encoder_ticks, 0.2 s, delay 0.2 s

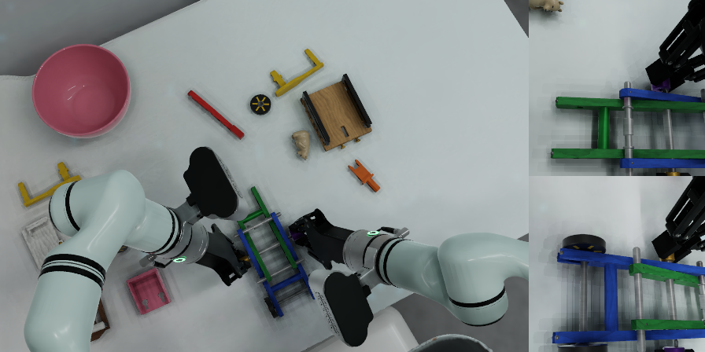R joints 12 101 -159 -100 -10 47 -5, 266 -76 23, 48 31 -82, 86 -2 50, 16. L joints -58 -116 120 33 103 72 -115, 271 22 28, -27 -34 -90, -96 1 29, 11. Camera 171 35 949, 21 -11 -97, -47 -88 0
2186,3195,244,906,1939,2586,1988,16,1385,728,3408,2419,3216,2867,744,11

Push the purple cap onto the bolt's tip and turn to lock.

2196,3169,247,896,1962,2564,1987,0,1403,739,3432,2457,3211,2855,728,0
